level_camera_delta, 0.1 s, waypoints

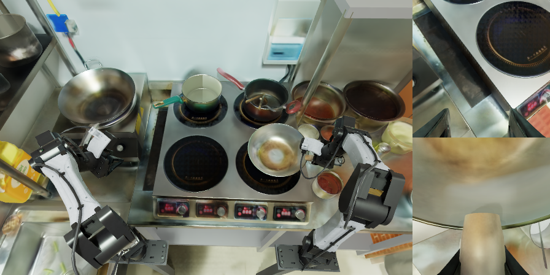R 436 830 463, -11 97 23, 40 -17 90, 26. L -311 676 389, 44 71 55, 79 -1 -61, 48. Camera 1083, -1 82 57, 100 1 0

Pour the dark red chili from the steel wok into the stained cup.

R472520473487496519474 L500500500500500501499
